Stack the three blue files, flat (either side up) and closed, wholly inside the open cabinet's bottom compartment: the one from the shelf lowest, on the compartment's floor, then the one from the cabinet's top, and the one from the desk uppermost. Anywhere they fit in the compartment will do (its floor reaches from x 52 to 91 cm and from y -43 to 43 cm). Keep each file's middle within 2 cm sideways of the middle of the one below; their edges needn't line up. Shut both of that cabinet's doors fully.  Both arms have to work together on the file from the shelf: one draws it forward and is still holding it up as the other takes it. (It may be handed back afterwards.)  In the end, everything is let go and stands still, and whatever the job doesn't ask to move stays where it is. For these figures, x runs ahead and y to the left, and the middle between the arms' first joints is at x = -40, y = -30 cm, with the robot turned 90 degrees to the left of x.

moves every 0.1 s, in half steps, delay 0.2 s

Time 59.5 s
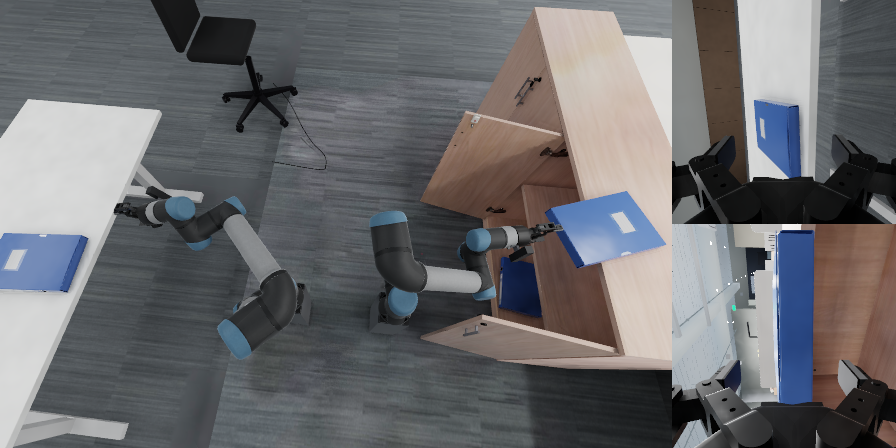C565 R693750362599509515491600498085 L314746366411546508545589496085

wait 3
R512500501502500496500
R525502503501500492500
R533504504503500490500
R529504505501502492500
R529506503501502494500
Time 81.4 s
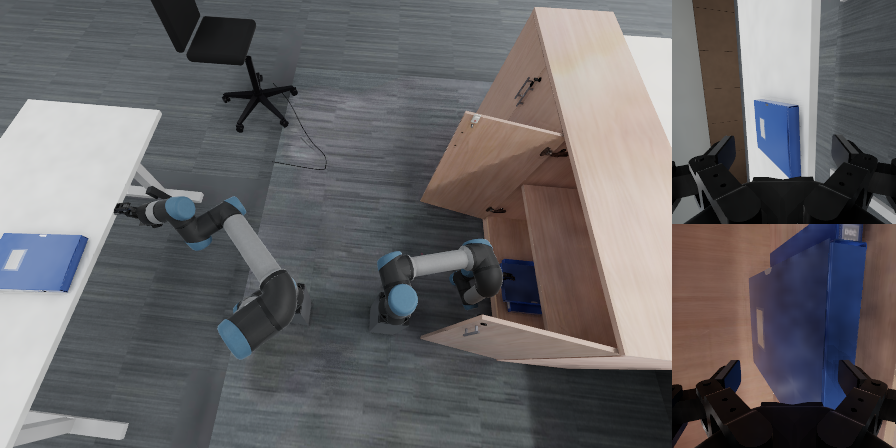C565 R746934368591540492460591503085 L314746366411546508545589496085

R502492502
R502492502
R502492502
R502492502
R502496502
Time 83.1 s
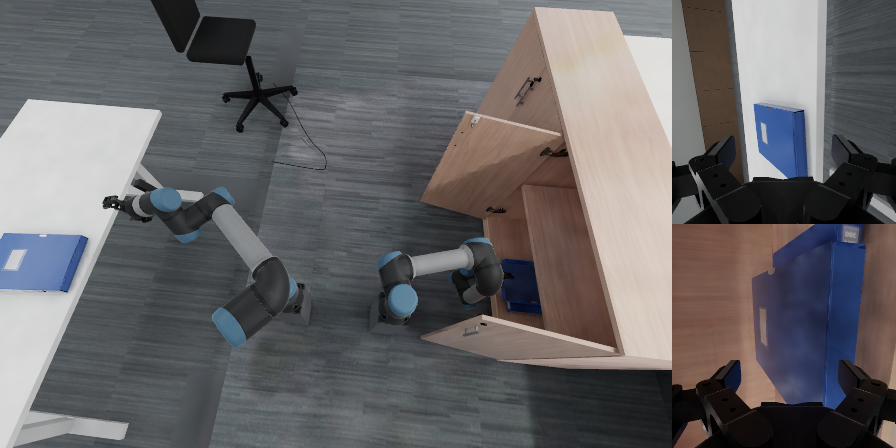C565 R745932368591540492460592503085 L304742370414550507550586493085

L363490516494502485500
L350500507494502483500
L341512496494502483500
L335522481496504482500
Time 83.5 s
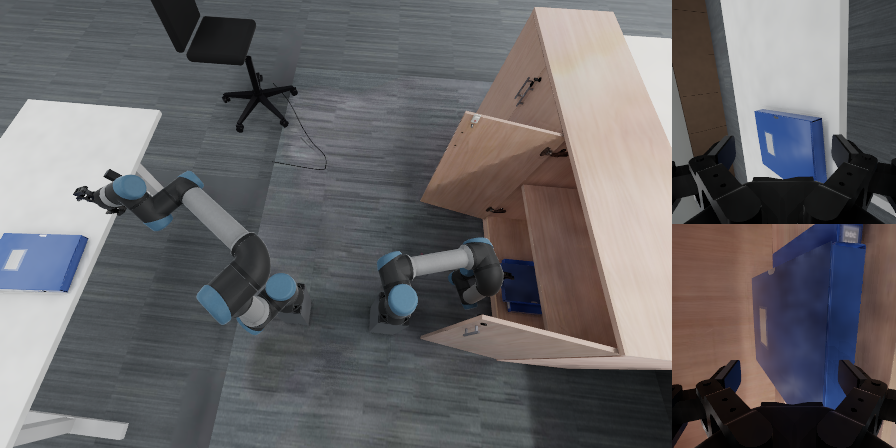C565 R745932368591540492460592503085 L281739375419558506557581488085

L333534465498504482500
L335548451498504482500
L340556438500504484500
L351566427500504486500
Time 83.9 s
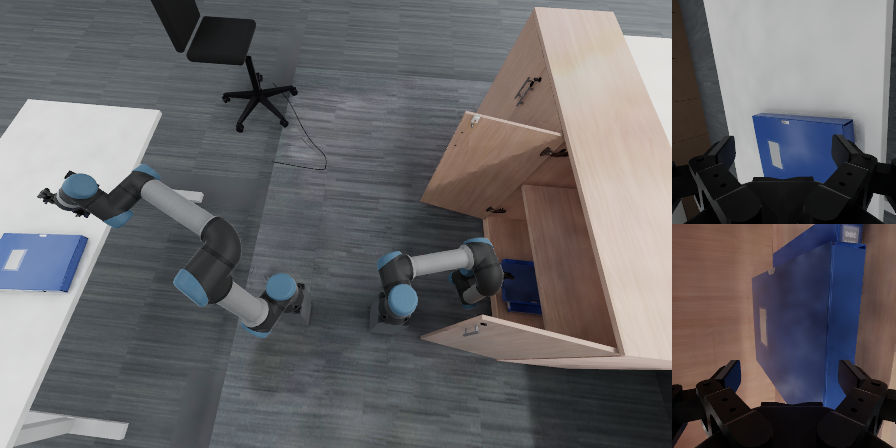C565 R745932368591540492460592503085 L252744371426567506566574485085

L363570415502504486500
L379574409503502488500
L395574408503502488500
L411570414503502492500
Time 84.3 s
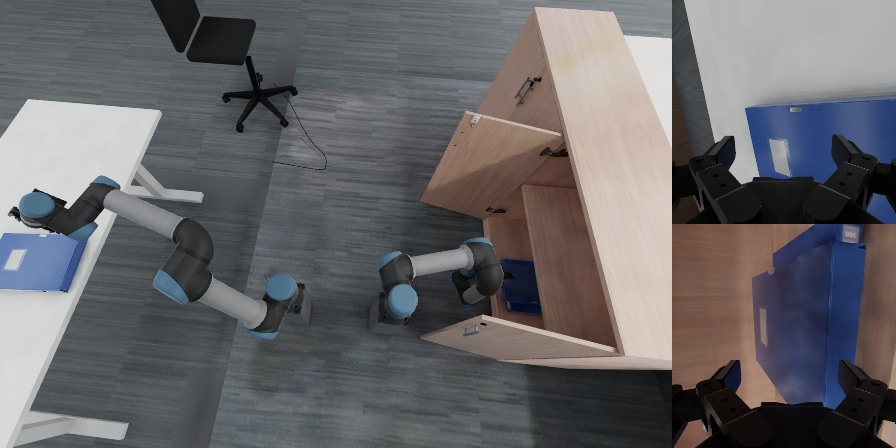C565 R745932368591540492460592503085 L225755358433573509572568484085

L428564420503502492500
L446554432503502494500
L461542446
L478528464502500498500
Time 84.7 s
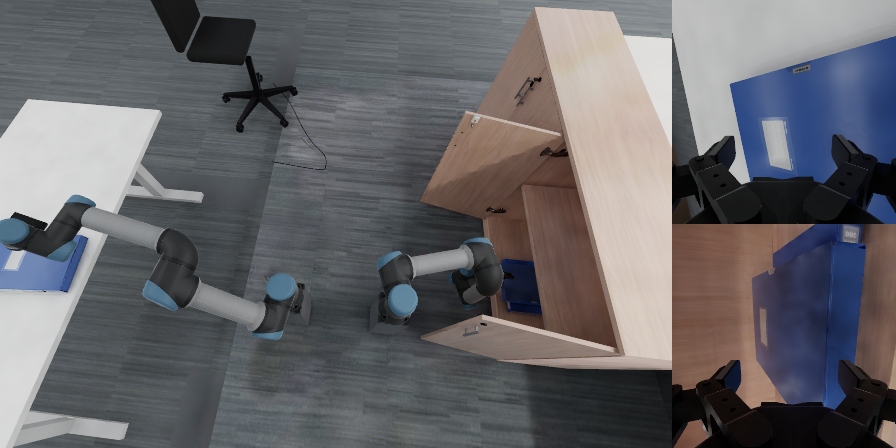C565 R745932368591540492460592503085 L209768342438577511576563484085

L490514483
L497506492
L498502496
L498502496
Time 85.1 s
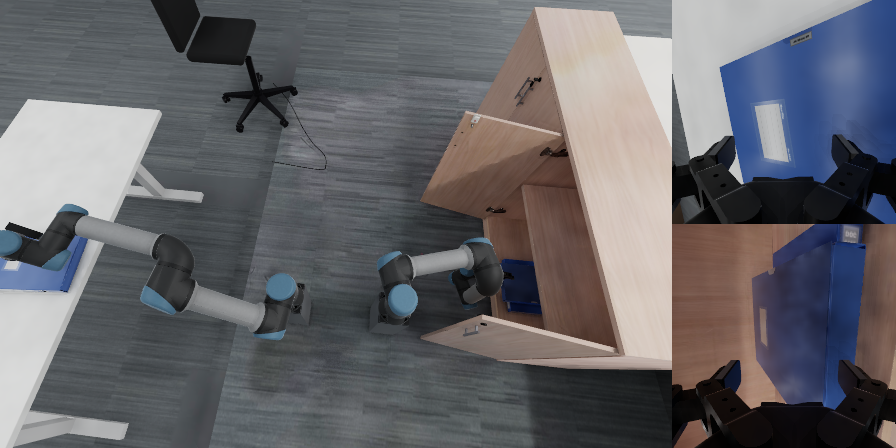C565 R745932368591540492460592503085 L206771338438578512576563484085

hold
L500502496
L500502498
hold
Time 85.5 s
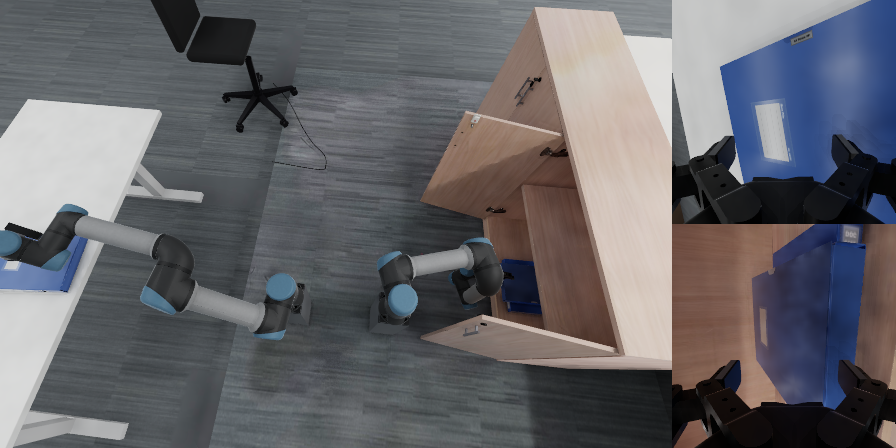C565 R745932368591540492460592503085 L206771338438578512576563485085

hold
L500514500
L500526500
L500522500
L500512500
L502510500
L502516500
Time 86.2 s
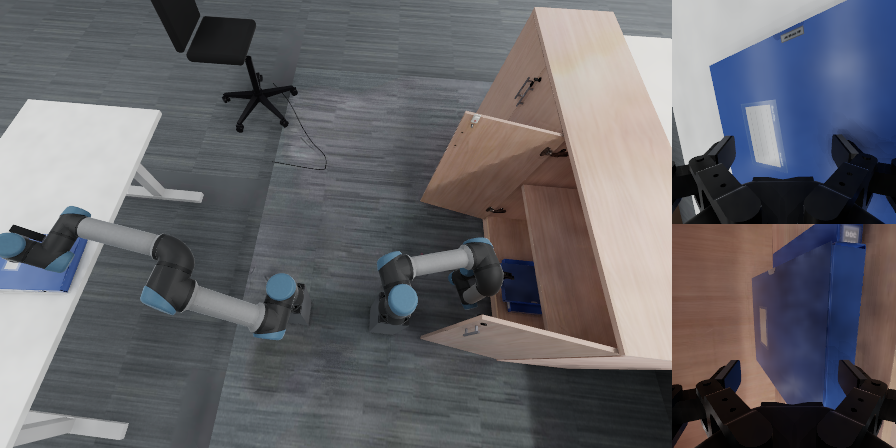C565 R745932368591540492460592503085 L206776338439578512577562485085

L502516500
L502506500
hold
L514492498
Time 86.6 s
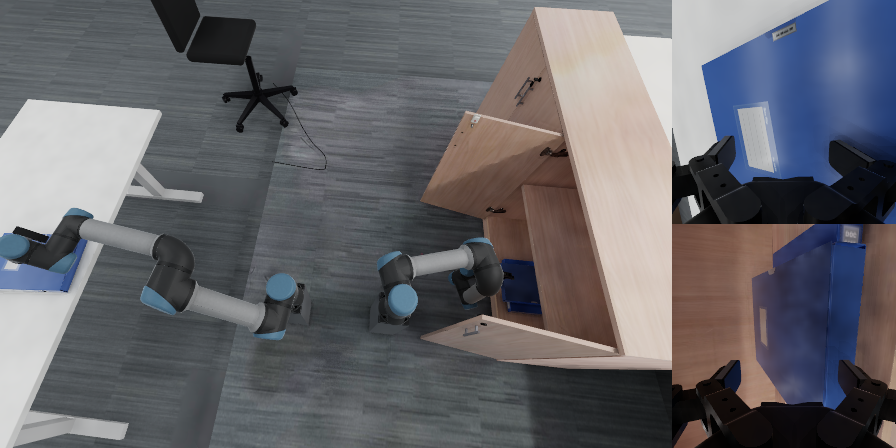C565 R745932368591540492460592503085 L205779338439578512577563485085

L526492497
L536492498
L536492500
L536492500
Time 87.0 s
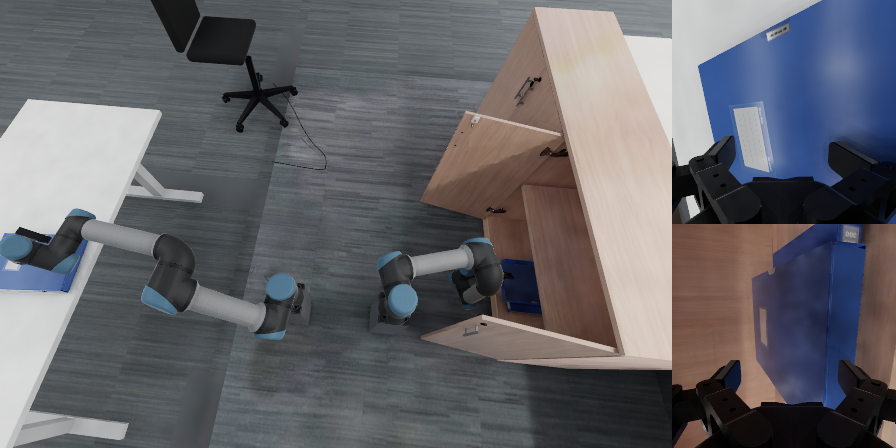C565 R745932368591540492460592503085 L209780337439578512577562485085

L534492502
L525494503
L525494503
L527494503
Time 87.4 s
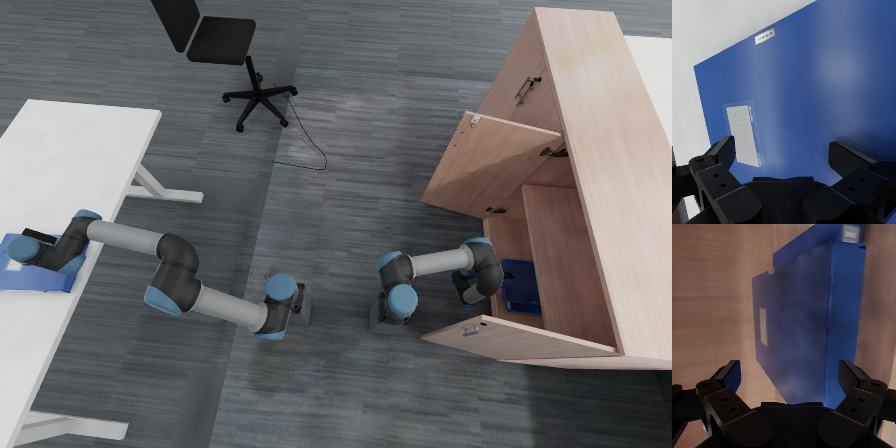C565 R745932368591540492460592503085 L214779337439578512577563485085

L534494502
L535492504
L536494502
L537494504
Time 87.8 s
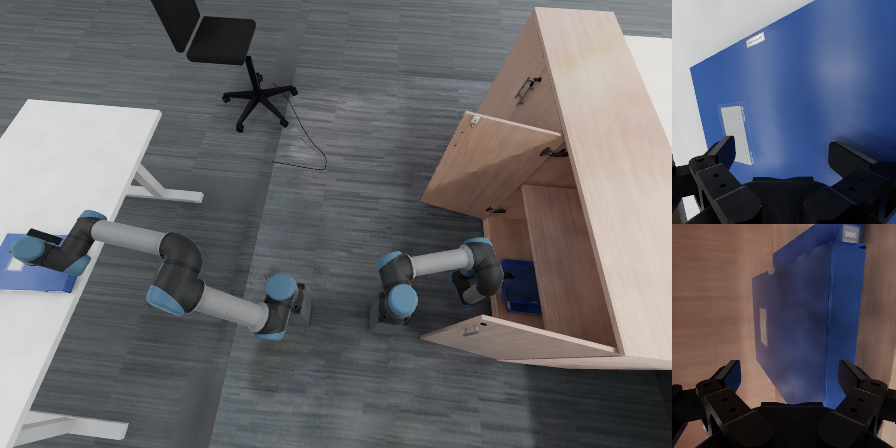C565 R745932368591540492460592503085 L218780336439578512577563485085

L527494503
L527492503
L529494503
L536494502
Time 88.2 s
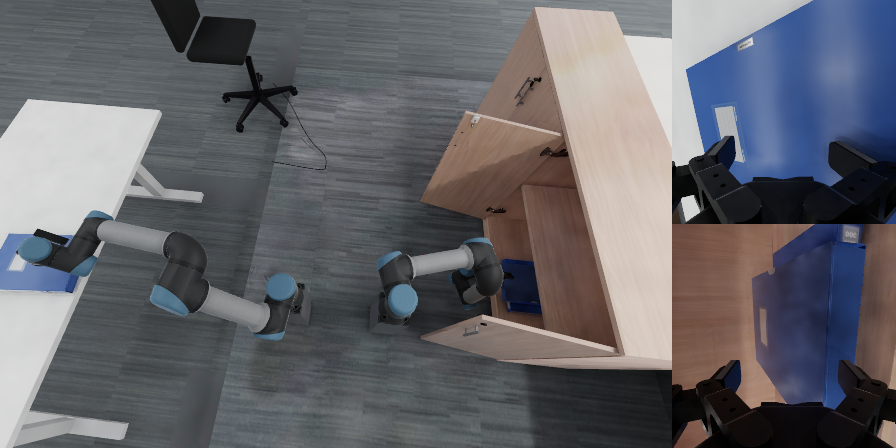C565 R745932368591540492460592503085 L224779336439578512576563485085

L535494504
L534494502
L537494504
L527494503
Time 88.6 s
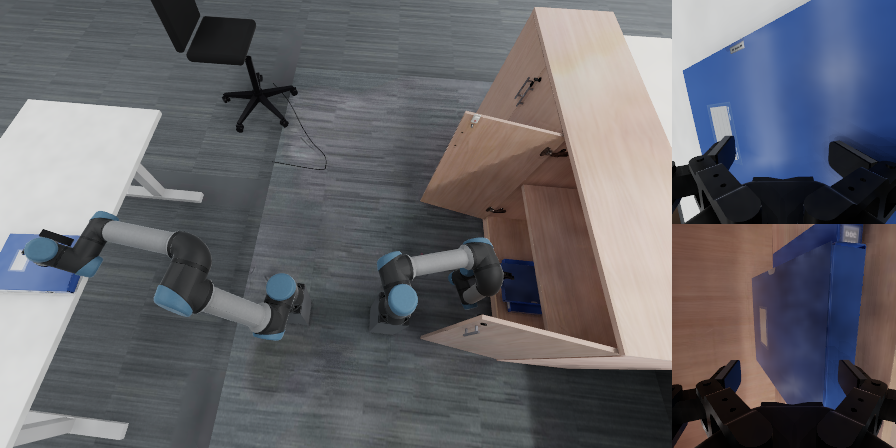C565 R745932368591540492460592503085 L230779336439578512577563485085

L527494503
L529494503
L536494502
L534494502
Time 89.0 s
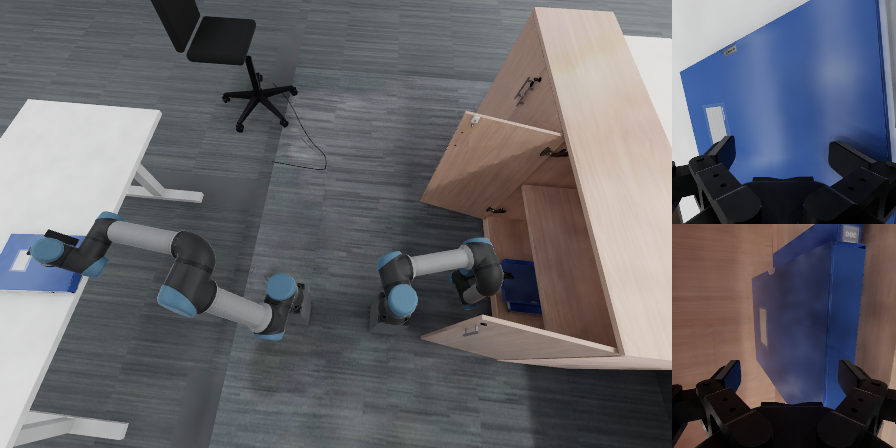C565 R745932368591540492460592503085 L234779336439578512577563485085

L534494502
L534494502
L527494503
L517494504
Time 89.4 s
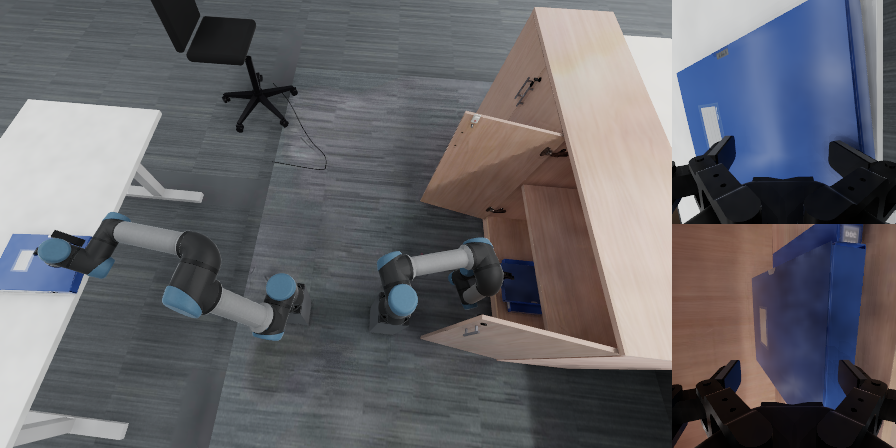C565 R745932368591540492460592503085 L241779335439578512576563485085

L509482505
L504472504
L502462504
L502460504
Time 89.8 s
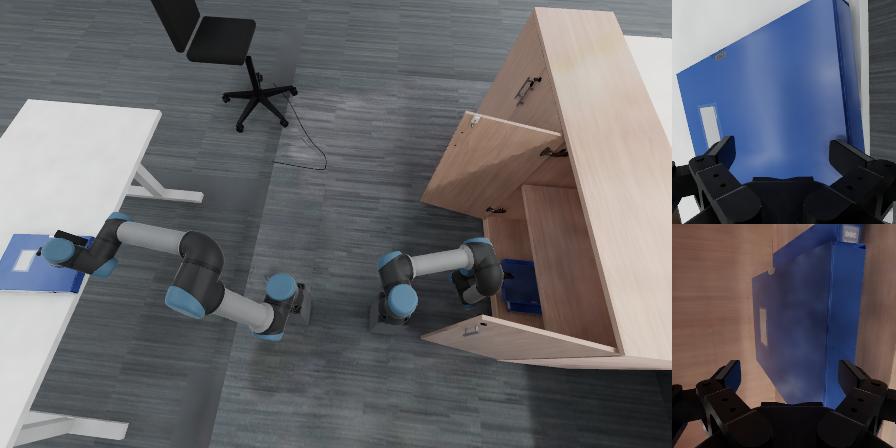C565 R745932368591540492460592503085 L242778335439578512577563485085

L502458504
L502458504
L502456504
L502456504
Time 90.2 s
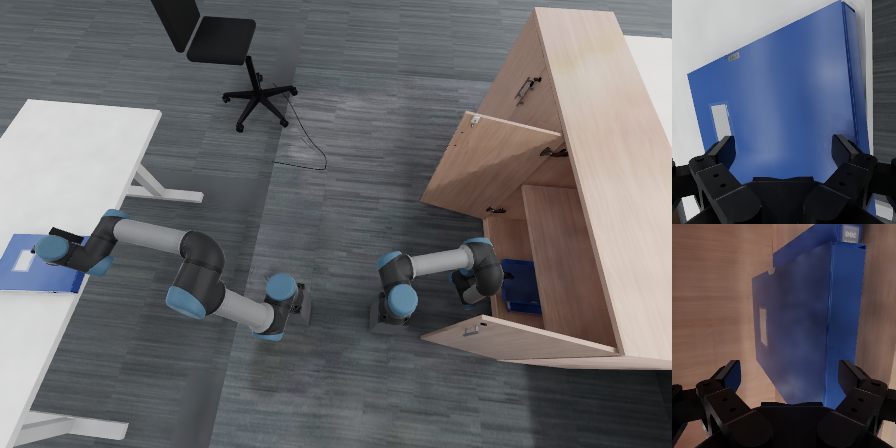C565 R745932368591540492460592503085 L242772335439578512577562485085

L502460504
L502472504
L502482504
L502488504
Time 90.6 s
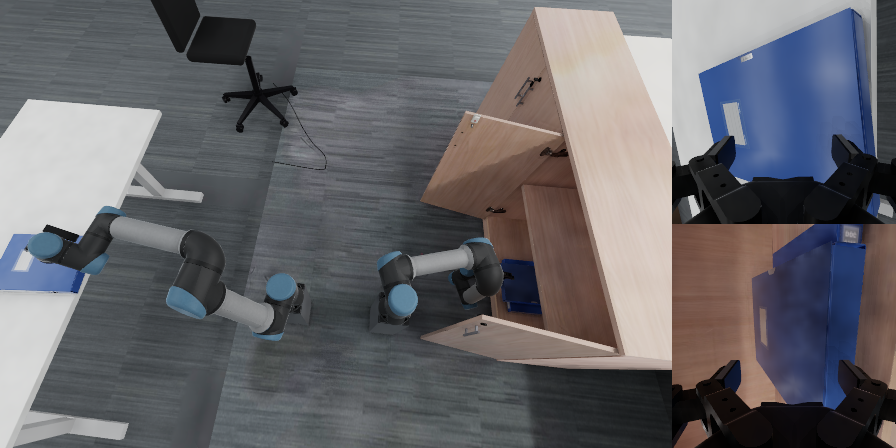C565 R745932368591540492460592503085 L242767335439578512577562485085

L502488504
L502492502
L500496502
hold
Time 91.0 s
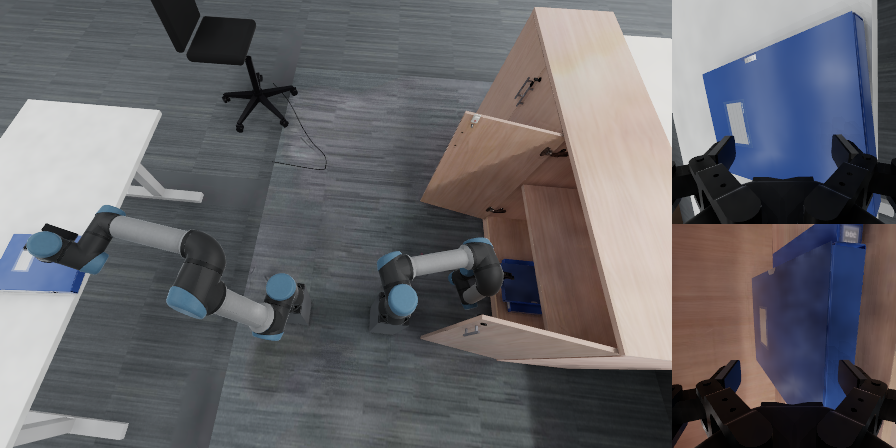C565 R745932368591540492460592503085 L243766336439578512576563485085

hold
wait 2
L484502500
L446508504
L400518506
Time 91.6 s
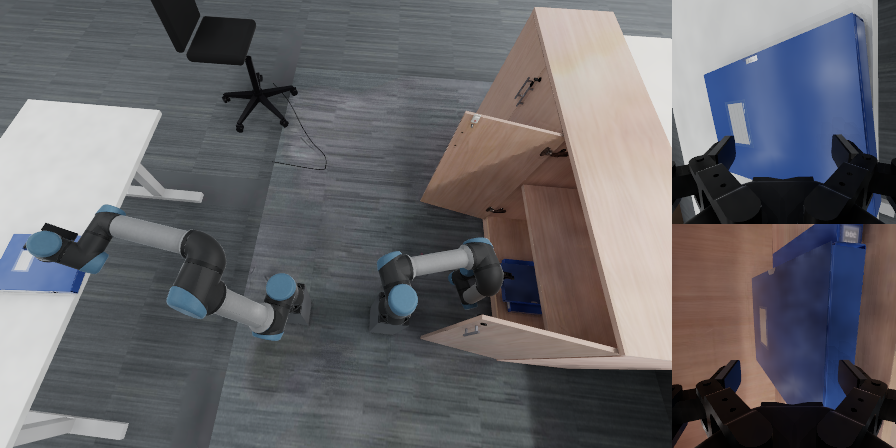C565 R745932368591540492460592503085 L242765336438578512576563485085

L376532504
L381538500500502500500
L417536498
L459524497
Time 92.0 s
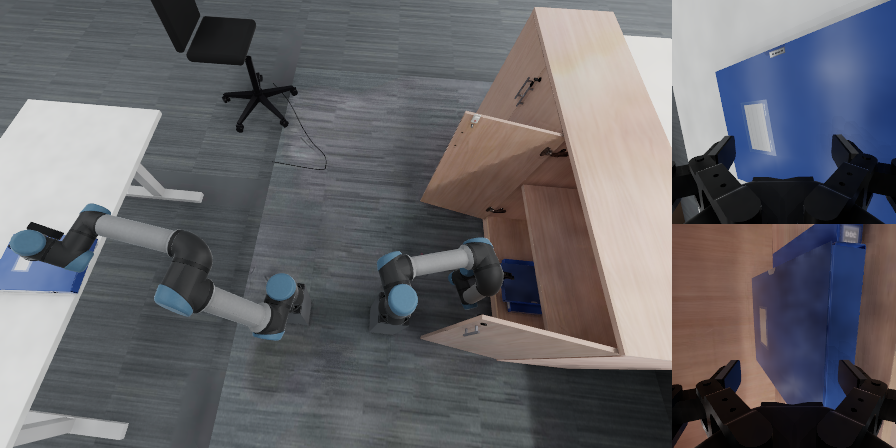C565 R745932368591540492460592503085 L226768337438577512576563485085

L489514495
L498510496
L498510496
L498510496
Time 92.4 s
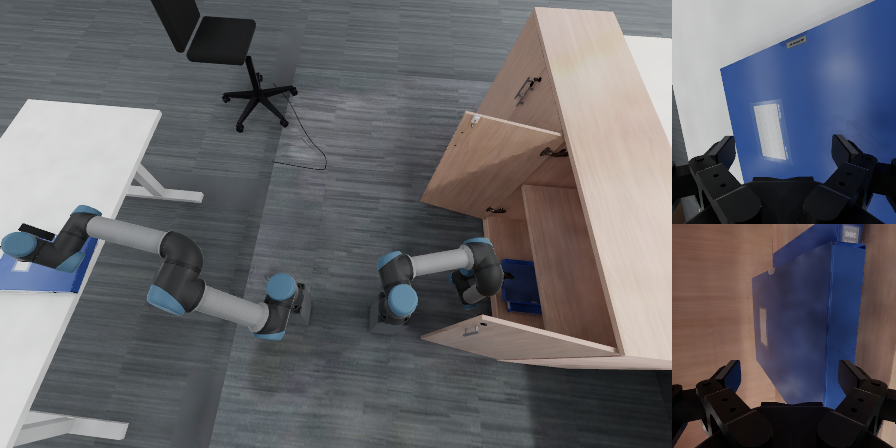C565 R745932368591540492460592503085 L218770337438577513576563484085

L498510496
L500506498
L500504498
hold
hold
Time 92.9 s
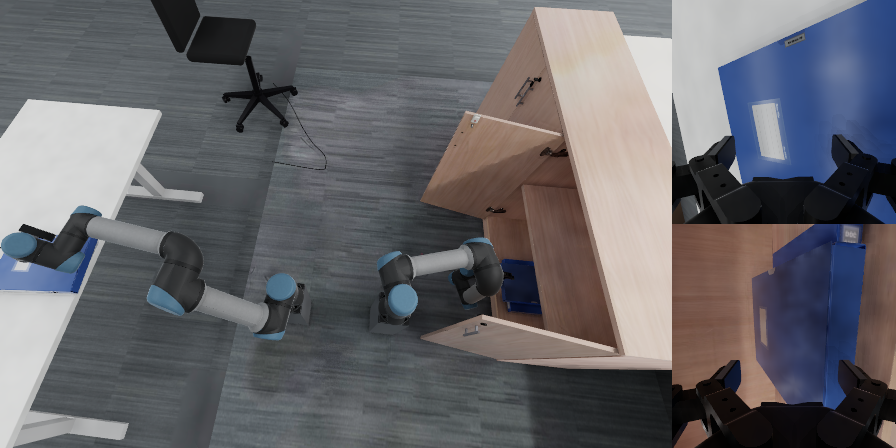C565 R745932368591540492460592503085 L218771337438578513576563484085

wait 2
L500512500
L500524500
L500530500
L500526500
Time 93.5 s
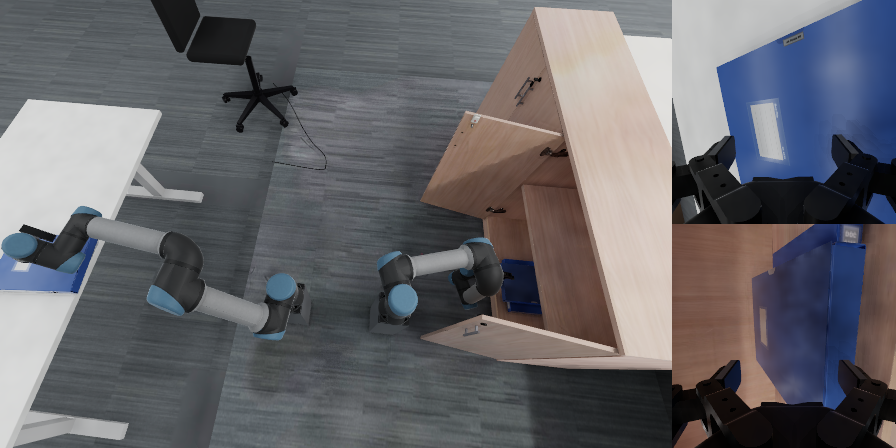C565 R745932368591540492460592503085 L218773337438578513576563484085

L500522500
L500522500
L500516500
L502508500
